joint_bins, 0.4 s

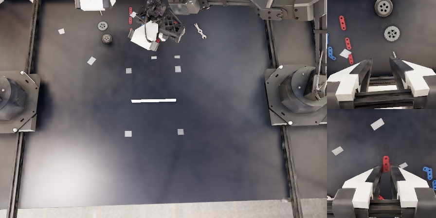R joints -26 33 -7 -1 62 -84, 215 -23 38, 1 2 -100, 51 86 2, 8. L joints 44 21 3 0 67 133, 302 150 95, 0 0 -100, -2 100 0, 26. Camera -232 -22 785, 25 -1 -97, -3 -100 0

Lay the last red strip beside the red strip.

108 117 149 131 117 67 8 125 131 122 128 130 125 119
